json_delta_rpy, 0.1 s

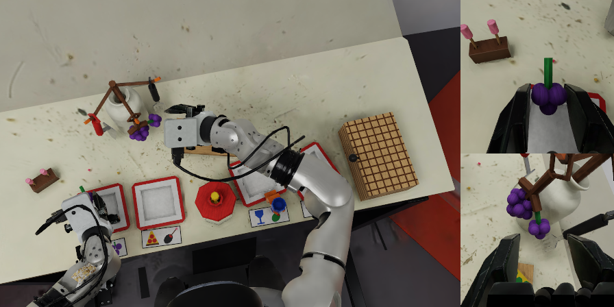R 388 33 135, 47 71 -53, 84 -18 51, 41. L 287 228 64, 83 23 -50, 24 -97 -5, 27. Camera 68 -26 935, 28 -6 -96, -20 -98 0

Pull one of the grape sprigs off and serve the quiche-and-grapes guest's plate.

{"right": {"position": {"x": 0.4, "y": -1.8, "z": -0.7}, "rotation": {"roll": -1.2, "pitch": -0.8, "yaw": 0.6}}, "left": {"position": {"x": -1.4, "y": 1.2, "z": -5.4}, "rotation": {"roll": -0.6, "pitch": 0.2, "yaw": 1.0}, "grip": 0.31}}
